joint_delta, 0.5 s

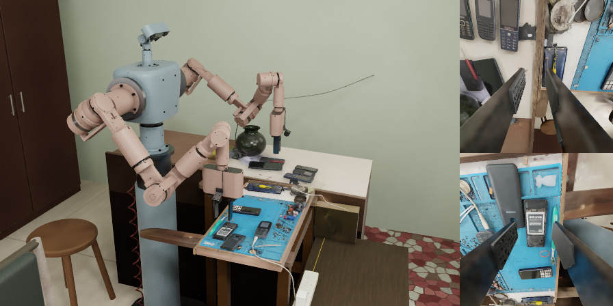R joints -54 88 80 -100 11 136 110, 422 -252 87, 0 1 -100, -100 8 0, 47. L joints -142 -89 132 -92 -42 127 -61, 483 271 170, 0 0 -100, 8 -100 0, 28. Camera 948 -1612 858, -32 88 -34, 94 35 0

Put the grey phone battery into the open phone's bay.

done
